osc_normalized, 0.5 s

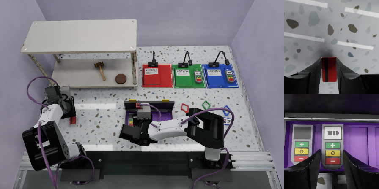R 187 9 43, 82 -1 -57, 0 -100 2, 40. L 238 392 35, 46 8 -89, 19 -98 0, 29. Camera -176 -5 964, 49 2 -87, 0 -100 -2

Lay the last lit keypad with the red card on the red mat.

[-0.053, -0.027, 0.230, 0.318, 0.163, 0.109, 1.00, 0.217, -0.302, 0.128, -0.279, -0.177, 0.145, 1.00]
